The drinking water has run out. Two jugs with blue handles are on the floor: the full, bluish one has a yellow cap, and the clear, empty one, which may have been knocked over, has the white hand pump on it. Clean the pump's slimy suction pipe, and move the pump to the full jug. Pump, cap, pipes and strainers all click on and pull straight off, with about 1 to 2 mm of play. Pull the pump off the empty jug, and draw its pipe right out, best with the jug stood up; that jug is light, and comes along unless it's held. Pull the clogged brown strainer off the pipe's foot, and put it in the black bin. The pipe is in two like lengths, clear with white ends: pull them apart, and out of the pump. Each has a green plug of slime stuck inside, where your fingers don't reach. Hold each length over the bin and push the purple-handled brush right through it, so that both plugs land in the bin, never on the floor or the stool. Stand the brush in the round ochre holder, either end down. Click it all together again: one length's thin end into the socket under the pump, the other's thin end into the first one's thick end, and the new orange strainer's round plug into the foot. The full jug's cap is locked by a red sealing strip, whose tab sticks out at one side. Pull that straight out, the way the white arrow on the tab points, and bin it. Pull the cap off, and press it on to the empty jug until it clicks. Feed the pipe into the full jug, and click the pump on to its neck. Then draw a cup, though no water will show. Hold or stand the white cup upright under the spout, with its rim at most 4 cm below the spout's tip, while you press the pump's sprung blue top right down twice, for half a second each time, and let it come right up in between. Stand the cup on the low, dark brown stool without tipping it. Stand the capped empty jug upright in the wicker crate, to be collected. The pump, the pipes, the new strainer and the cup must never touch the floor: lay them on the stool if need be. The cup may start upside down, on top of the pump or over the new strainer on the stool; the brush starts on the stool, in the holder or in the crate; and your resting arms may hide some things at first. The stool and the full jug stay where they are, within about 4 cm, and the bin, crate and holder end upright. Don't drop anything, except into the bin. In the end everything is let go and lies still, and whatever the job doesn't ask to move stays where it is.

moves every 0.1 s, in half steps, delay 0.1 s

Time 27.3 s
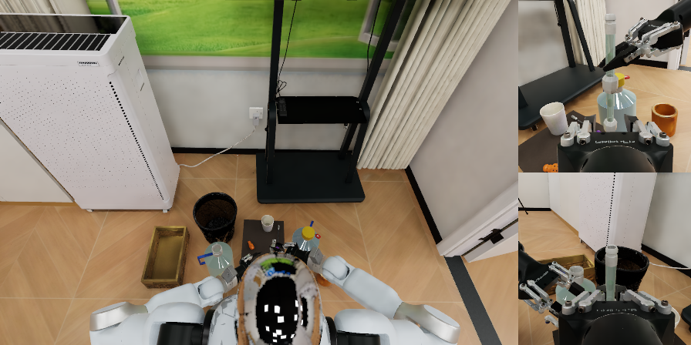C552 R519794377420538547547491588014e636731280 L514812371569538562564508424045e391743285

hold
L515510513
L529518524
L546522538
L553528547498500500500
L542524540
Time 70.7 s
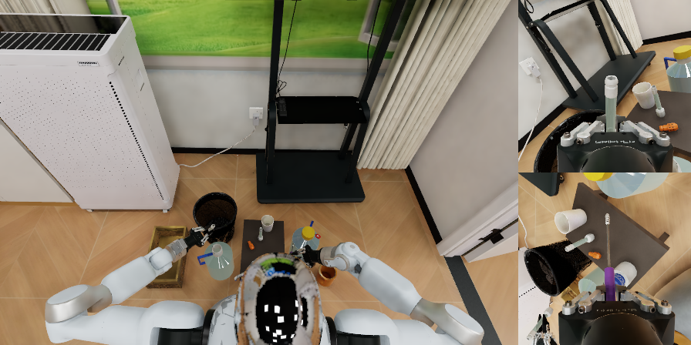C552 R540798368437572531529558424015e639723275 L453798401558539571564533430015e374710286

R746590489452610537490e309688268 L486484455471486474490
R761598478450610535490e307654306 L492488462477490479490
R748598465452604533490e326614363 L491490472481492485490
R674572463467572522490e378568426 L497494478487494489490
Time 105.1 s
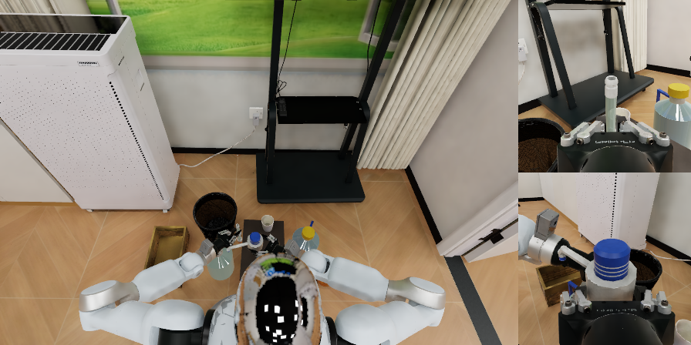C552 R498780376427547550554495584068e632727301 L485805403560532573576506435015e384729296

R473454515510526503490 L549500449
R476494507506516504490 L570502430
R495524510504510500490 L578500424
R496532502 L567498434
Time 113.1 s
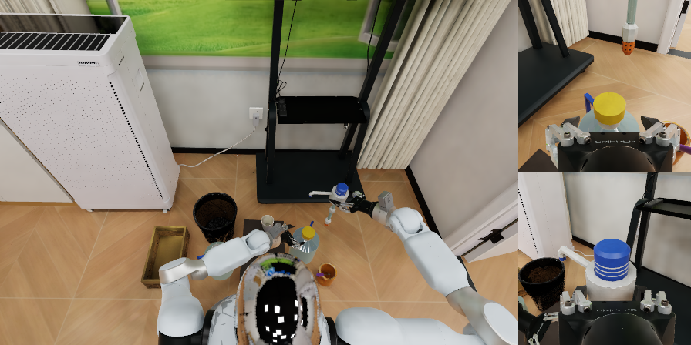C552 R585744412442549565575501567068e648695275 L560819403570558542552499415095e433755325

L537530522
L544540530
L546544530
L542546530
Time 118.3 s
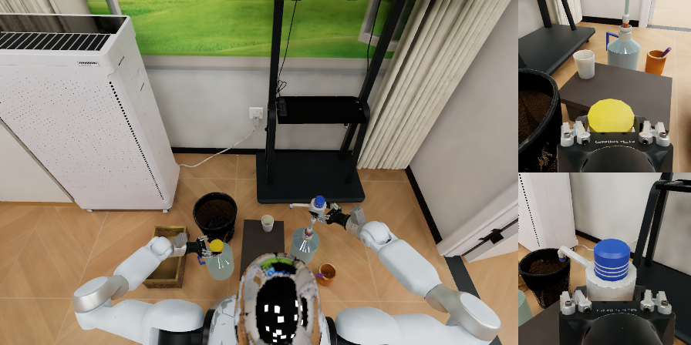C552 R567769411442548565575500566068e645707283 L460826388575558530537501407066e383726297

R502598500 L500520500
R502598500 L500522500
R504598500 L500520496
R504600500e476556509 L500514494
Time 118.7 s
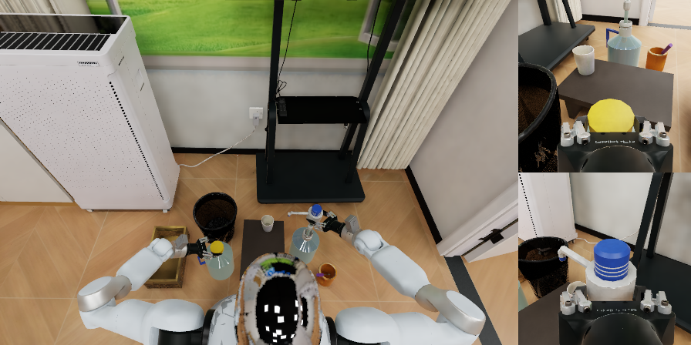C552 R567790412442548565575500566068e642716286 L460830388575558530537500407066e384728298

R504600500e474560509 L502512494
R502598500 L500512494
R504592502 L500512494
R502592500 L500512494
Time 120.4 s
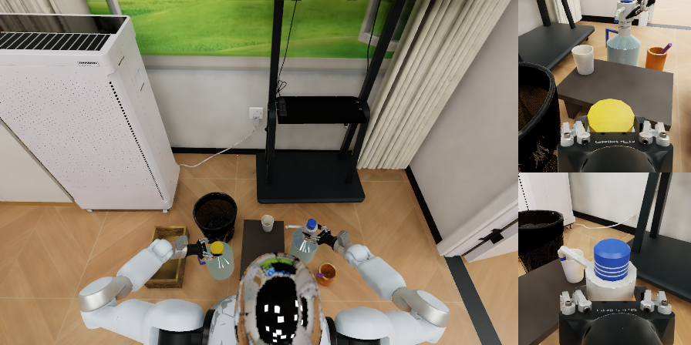C552 R568820412442548565575501566068e633732291 L460831388576558531537501407066e384729298

R500522496 L500512494
R500514498 L500512494
R500514496 L500512494
R502518494 L500512494
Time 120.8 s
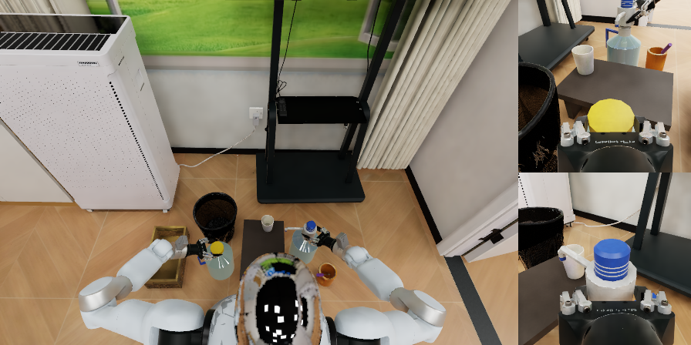C552 R567823411442548565575501566068e631734292 L460831388576558531537501407066e384729298

R500516494 L500512494
R500518492 L500512494
R499524488 L500512494
R501524488 L500512494
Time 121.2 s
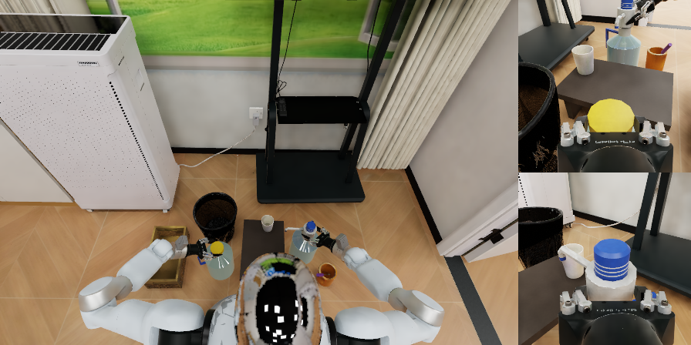C552 R567825411442547566575501566068e631735292 L460831388576558531537501407066e384729298

R501526486 L500512494
R501530484 L500512494
R501528484 L500512494
R501530480 L500512494
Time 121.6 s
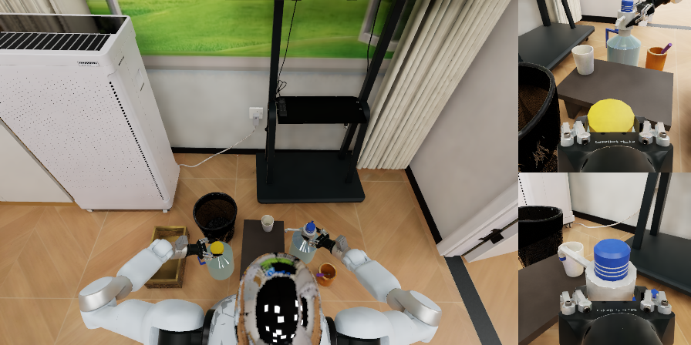C552 R567827411442546567575500566068e630736292 L460831388576558531537501407066e384729298

R501532478 L500512494
R501536478 L500512494
R501538476 L500512494
R501542474494500498490 L500512494
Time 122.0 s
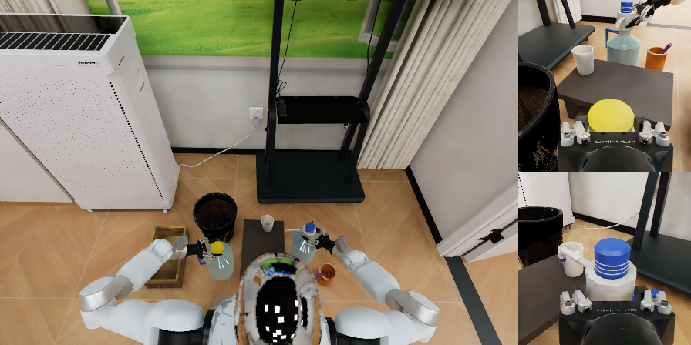C552 R567827411441545567575500566068e629737292 L460831388576558531537501407066e384729298

R501546472492500498490 L500512494
R500500500500500500490 L500512494
L500512494
R500506496 L500512494
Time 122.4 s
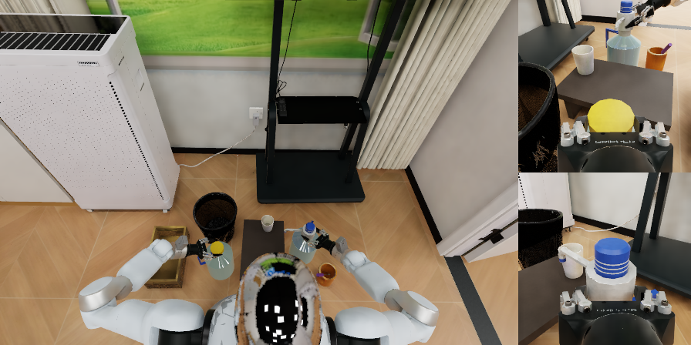C552 R567827412441543568575500566068e629738292 L460831388576558531537501407066e385729298

R500506496 L500512494
R502506496 L500512494
R502506496498500500533 L500512494498500500530
R502506496498500500533 L500512494498500500530
R511494485500500500526 L485494489498500500524
R521480477500500500508 L475474487498500500508
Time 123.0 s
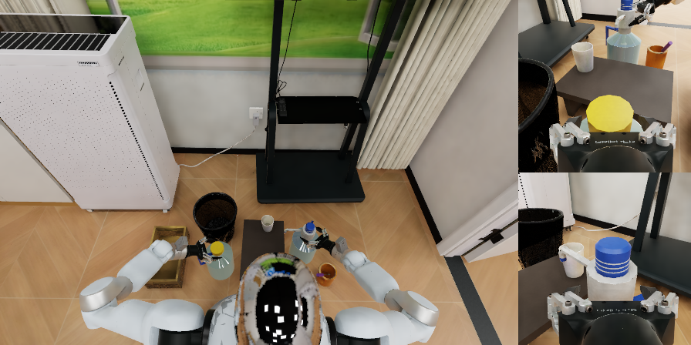C552 R567827411441544567575500566095e630737291 L459832387576558530537500407091e384729297

R546456456498502498495 L457454486
R559438441498502496494 L455438488
R561442435492500492475 L495440510504494498500
R553452437485500491478 L540446532504490496500
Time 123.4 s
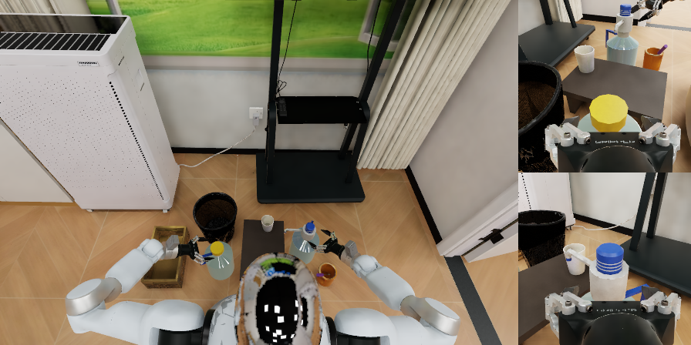C552 R576819401442547567575500566092e637727284 L451823385574559531539500408095e380722294

R533454450485502489463 L591448545502490494500
R520458459485502487473 L605448562504486496500
R487456473485500489461 L622458570506486492500
R469456486485500489473 L622474568506486492500e542566528
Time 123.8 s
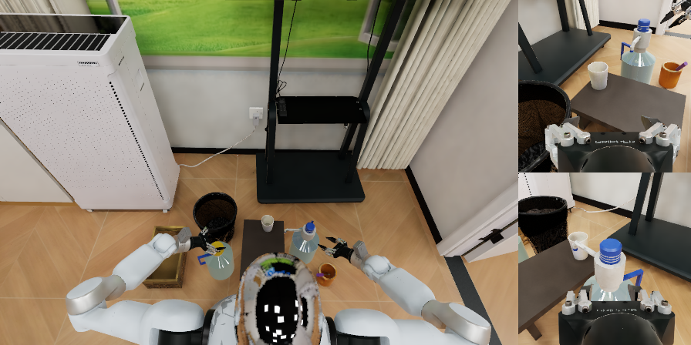C552 R583812390448560561576501565050e644712277 L466816395572557540549500413095e382724296

R446450501487500489465 L616504568504484494500e556580531
R436450509489500489476 L612522568504484494500
R445456513494498494477 L601548561502484496500
R456468510496498498488 L593560561502484496500
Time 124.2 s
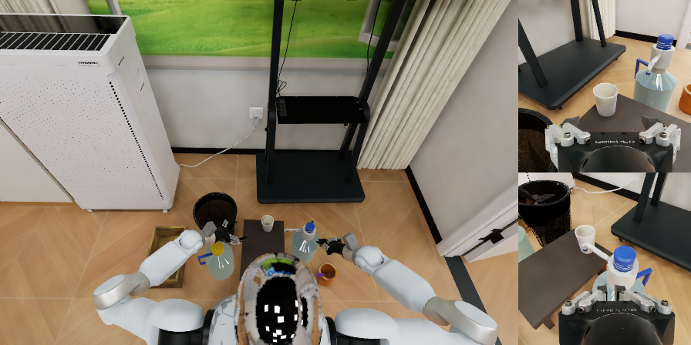C552 R574805389454571554577501564008e645709278 L490818409568553550559501419095e393739303

R482484507 L579560550500488496500
R490488507 L566552543500490496500
R500494506 L540534534502492498500e555538515
R502496506 L527522519e538526506
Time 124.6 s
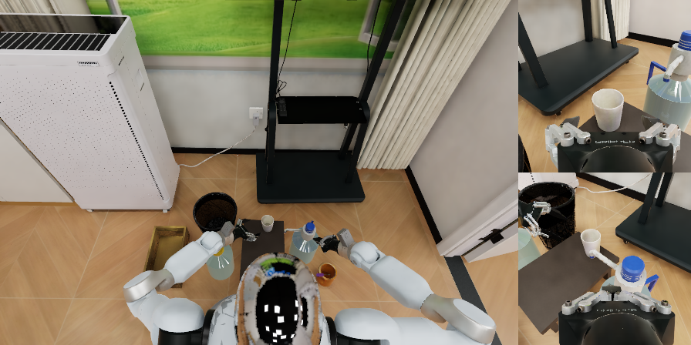C552 R570803389455572552576501565000e645709279 L506829419565551556565500424095e408750310

R502498504 L507508514
L498500508
L498496504
L500496502
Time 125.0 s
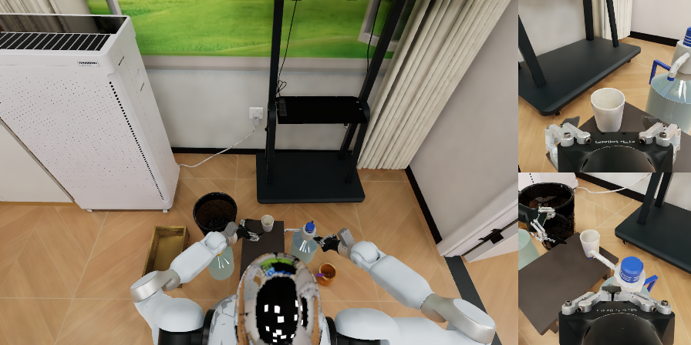C552 R570802389455572553576501564000e645709279 L508831421565552556566500425095e412753311

L502496504
hold
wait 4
R498492508500496498500 L511508509
R499486516498492496500 L523516519500498500500
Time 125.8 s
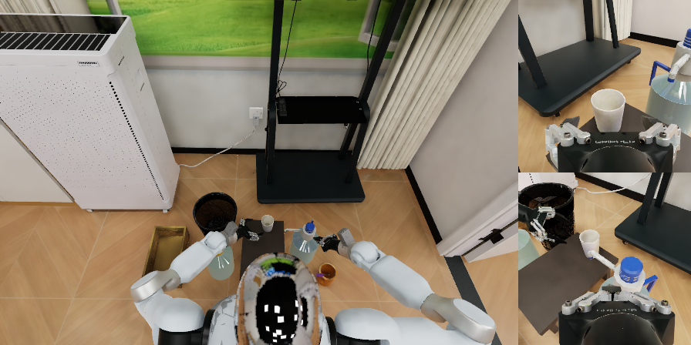C552 R570802390454572552576501565000e645710280 L508831421565551557566500425095e413753311

R500472536493484490500 L538528530
R501462552491476486500 L544538538
R502468570493472486500 L544540540
R504490572491472486500 L540540540
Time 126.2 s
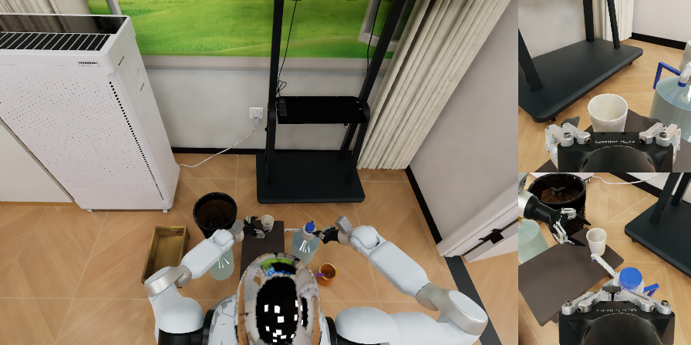C552 R569798396453578541566501576000e643712288 L517836428565550557566499425095e423756317

R505514560491478486500 L530532530
R505522552493482488500 L517526521
R506522532494488492500 L503516510500498502460
R505514522498494496500 L500508502500500502460
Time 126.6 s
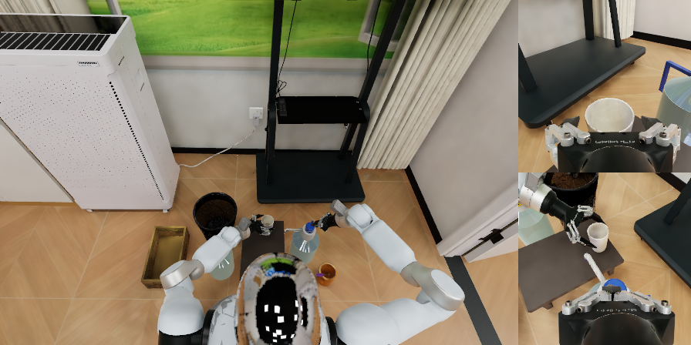C552 R569800406453584528552501585000e637716303 L523841433564551557567500426091e433757322

R505508510e497486518 L500504498500500502467
R502506500e501482512 L500504496498500500486
R504502498 L500504496498500500486
R508502498 L500502498500500502486
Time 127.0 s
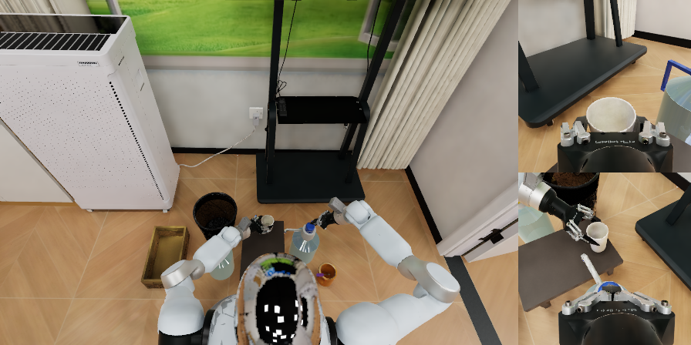C552 R569801408454585527550501586000e636715307 L523841434564551558567500426067e434757323

R504502498 L498486496
R504502498 L498470494
R504502498 L519472479500506498490
L544480462500510498490
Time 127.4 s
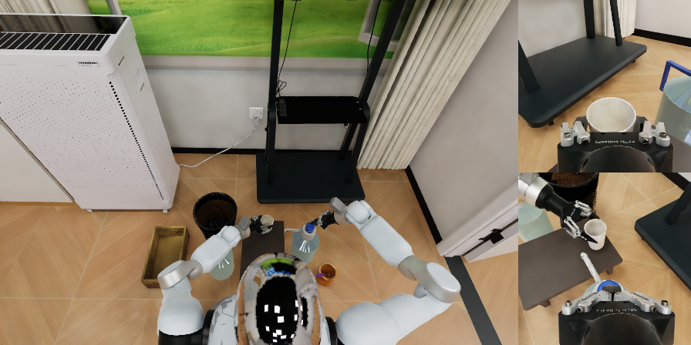C552 R570801408454585527550500586000e636714307 L523839433564552557566500425067e431757322

L567496440500514498490
L580502428500516500490
Re500486508 L580506428500516500490
Re502484508 L578502432500516498490
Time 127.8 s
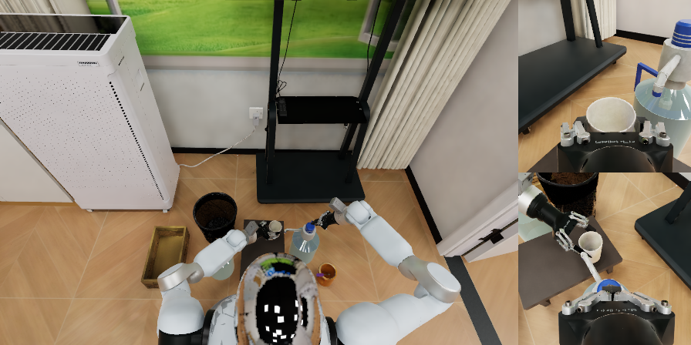C552 R570801408454585527551500586000e636714307 L535838421569552551559500419067e431758320

L553502451500510498490
L536500466500508500490
L517498485
L508498496
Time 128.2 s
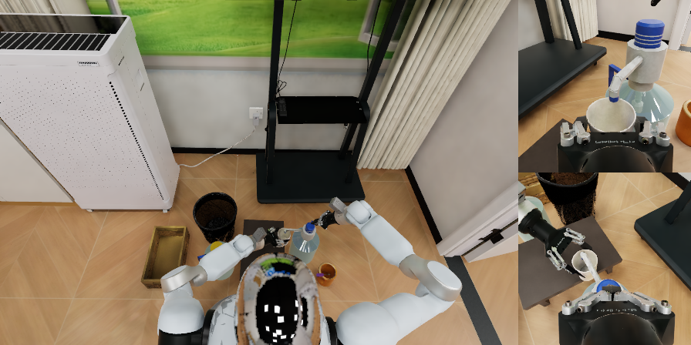C552 R570801408454585527551500586000e636712307 L545839412573552545553500415067e433759319

L502498500
L502498500
L502496500
L502496500
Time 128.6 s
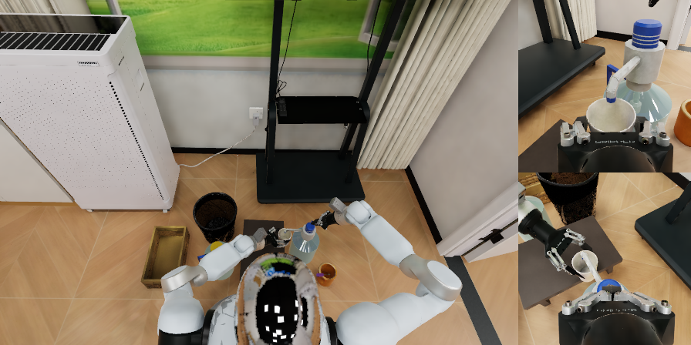C552 R570801408454585527550500586000e636712307 L545839412573552545553500415067e433759319

hold
hold
hold
R500518500
R500538498
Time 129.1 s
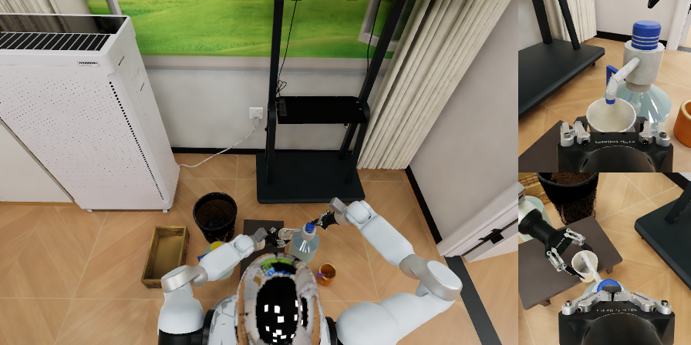C552 R570801408454585527551500586000e636712307 L545838412573551545553500415067e433759319

R499558490
R497566484
R499558484
R499552482
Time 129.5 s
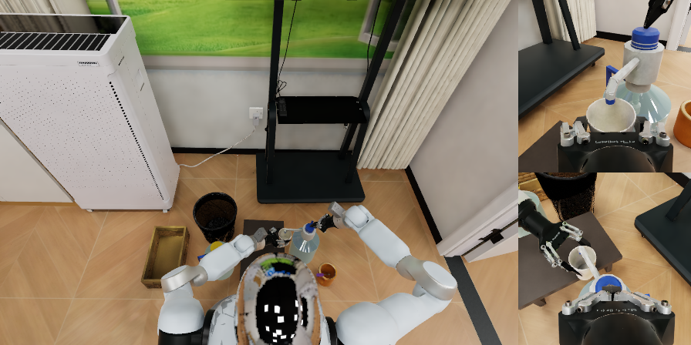C552 R570809409454584528551499586000e635715308 L545838412573551545553500415067e433759319

R499536484
R499526484494498498500
R499526482494498496500
R499524482496500496500
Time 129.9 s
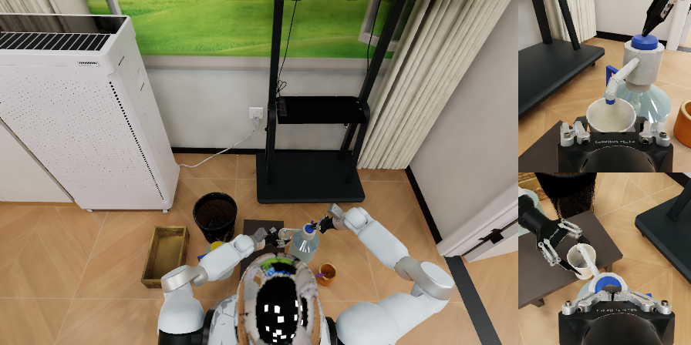C552 R570811409453584528551499586000e634716308 L545838412573551545553500415067e433759319

R499524482
R501526480494500498500
R501526480494498498500
R501526480494498498500
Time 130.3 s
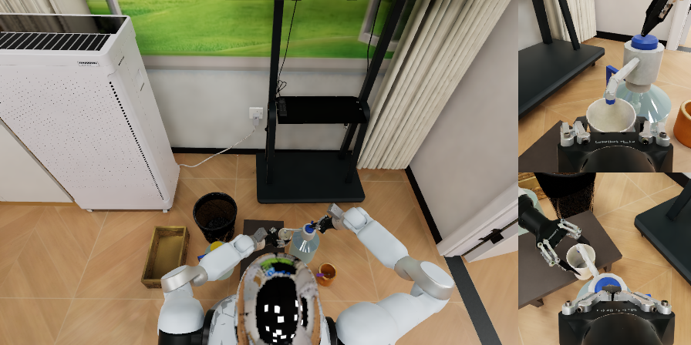C552 R570811409453584529551499586000e634716308 L545838412573552545553500415067e433759319

R501510482494500498500
R501494486494500496500
R501472490
R502454496
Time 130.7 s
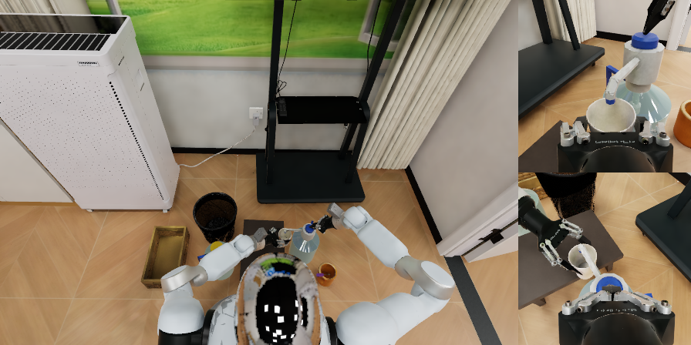C552 R570809408454585527551500586000e635715308 L545838412573552545553500415067e433759319

R502460500
R502470502
R500484502
R498492502
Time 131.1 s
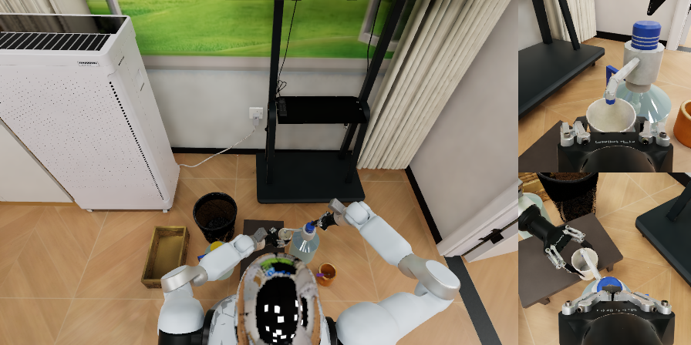C552 R570803408455585526550500586000e636713308 L545838412573552545553500415067e433759319

R500514496
R500528494
R499548490e494506506
R495562486e492510508
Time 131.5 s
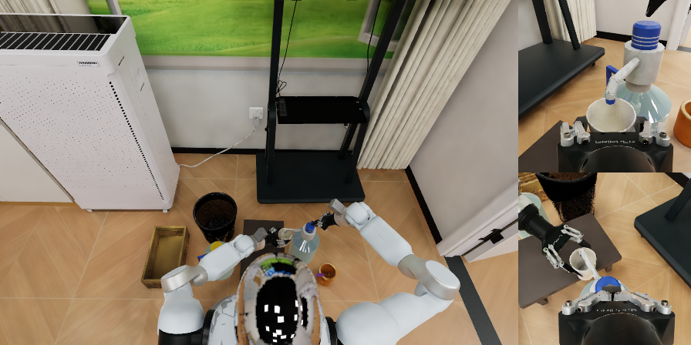C552 R570805408455585527551500586000e636713308 L545838412573552545553500415067e433759319

R497556486
R499548486
R499532486
R499526484
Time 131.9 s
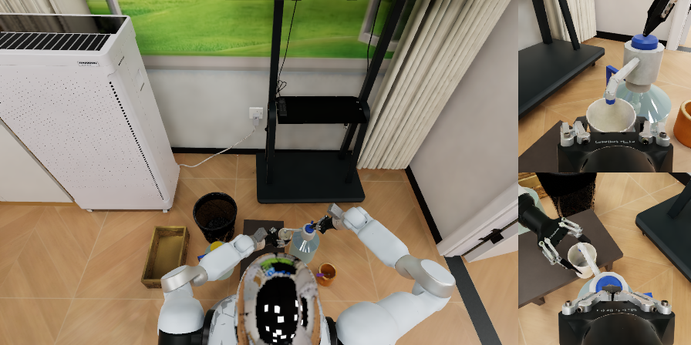C552 R570811409454584528550499586000e635715309 L545838412573552545553500415067e433759319

R499526484
R499524484
R501524484
R501526482
R501526482
R501524482
R501524482
R501526482
R501526482
R501524482
R501524482
R501510486
R501494488
R502472492
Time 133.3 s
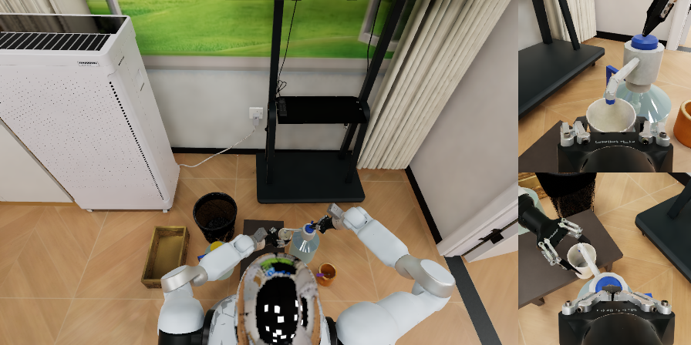C552 R570811408454585527551499586000e635714309 L545838412573552545553500415067e433759319

R502454498
R508438498498500500514 L482500495
R514428495500500500513 L464500492
R520414493502500500534 L437498481500502498490
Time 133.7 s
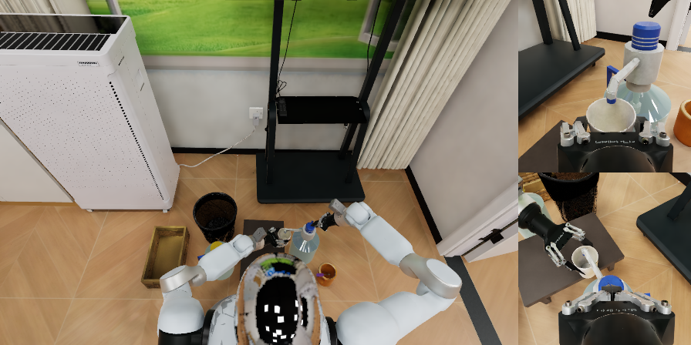C552 R571802407455585526550501586006e637710307 L543838411573552545552500415067e431759318

R519408489502500500526 L427492474500506498490
R521412489502500500535 L443490477500508500490
R520418491500498500523 L471486482500508500490
R514442493500500500520 L495488488
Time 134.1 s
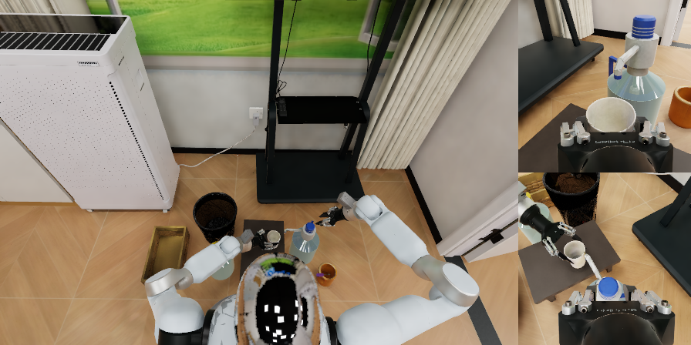C552 R575785404455585526550501586045e641703302 L530837407575552542549500413067e421756315

R510460499502500500510 L500496496
R504484498500500500506
R500494500e502488500
Re502490502
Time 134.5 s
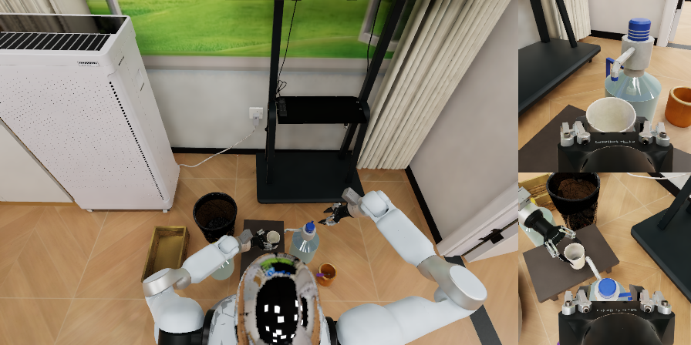C552 R577778404454585526551501586060e642700300 L530836406575552541548500412067e419755315

hold
hold
hold
L500510500
L500520500
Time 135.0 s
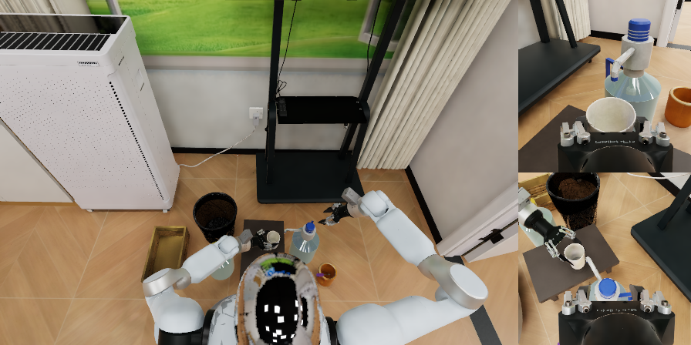C552 R577778404455585526551501586061e642699301 L530836406576551541548500412067e420756315

L498526500
L498526498
L498522498
L498518498
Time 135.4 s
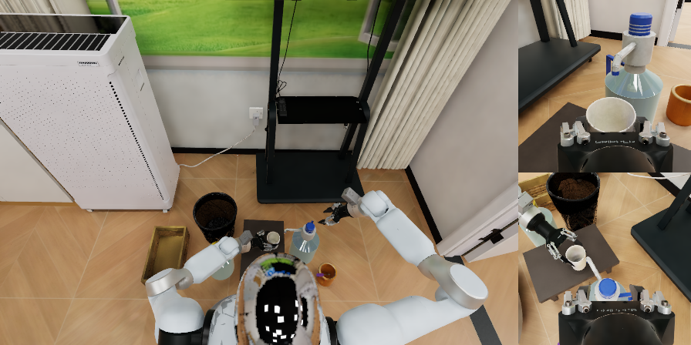C552 R577778404455585526550501586061e642699301 L530840406576551541548500412067e422756315

L498510498498500502527
L498506498498500502527
L483492489500500500521
L467480482500500500506
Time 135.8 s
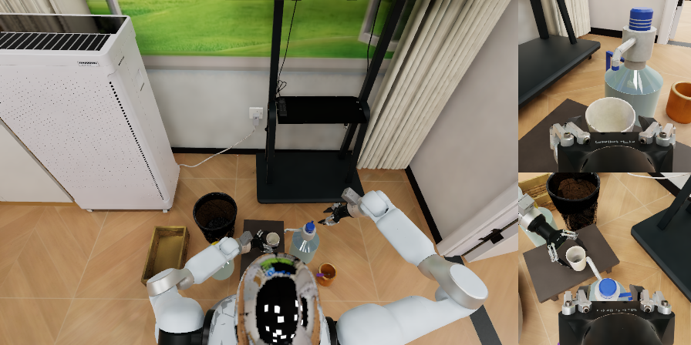C552 R577778404455585526550501586061e642699301 L530841406576551541547500412090e421756314

L430458470
L410434463
L400414467500502502493
L406406469500506502493
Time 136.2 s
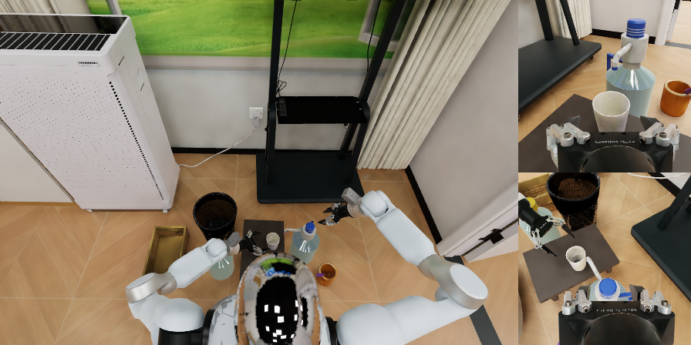C552 R577778404455585526550501586061e642699301 L512830398575553539547499412092e404748306

L399414475502506502487e419438452
L386434472500506504491e429438448
L374466469498506504486
L368484471500504504490
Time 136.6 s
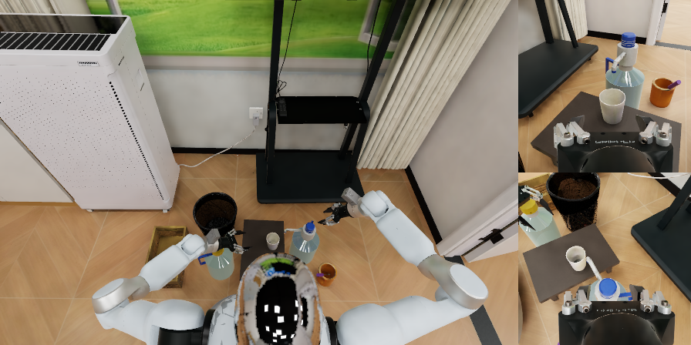C552 R577778404455585526550501586061e642699301 L493816393576554536543500410079e390736298

L362502469498504504485
L358506469498504504490
L354508474498504506486
L356510472498504506490
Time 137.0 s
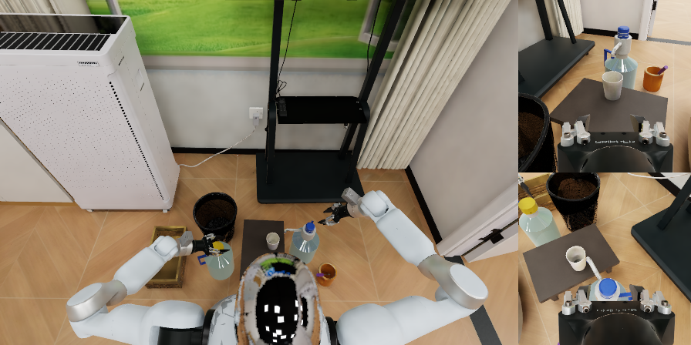C552 R577778404455585526550501586061e642699301 L466815386577555532538500408062e381725291

L360526473498502506486e491486474
L362546473498502506490e499506482
L385556478498502504489
L401560483498500504494
